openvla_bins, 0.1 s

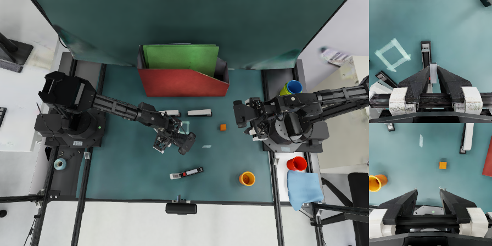R 235 10 809, -27 31 91, -11 -95 29, 41. L -64 76 932, 6 36 93, -54 80 -28, 11. Camera 975, 1 -30 -95

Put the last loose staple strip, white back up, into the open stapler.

128 128 128 128 128 128 163 128 129 131 128 128 128 0
